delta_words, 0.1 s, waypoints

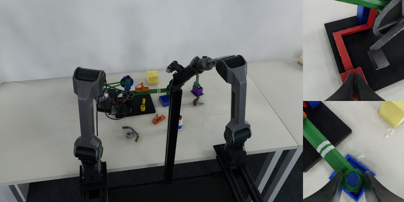R 112 894 1132, -51 81 28, 54 5 84, 26. L -156 952 1021, 12 72 68, 99 0 -17, 0. Camera 1000, 1 66 75, 100 -2 0

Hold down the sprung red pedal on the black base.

R left 1 down 13 near 2 tipnear 2 cw 1 tipleft 1 close 26 L right 0 tipaway 0
